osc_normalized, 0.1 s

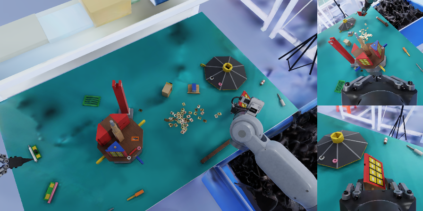R 545 -394 55, 58 -40 -71, -56 -83 1, 47. L 346 339 303, 27 -66 -70, -95 -5 -32, 0. Camera 167 11 906, 45 -5 -89, -12 -99 0

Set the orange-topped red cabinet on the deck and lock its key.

[0.000, -0.047, 0.046, -0.043, -0.051, 0.044, 0.94, 0.000, 0.000, 0.000, -0.003, 0.003, 0.000, 1.00]
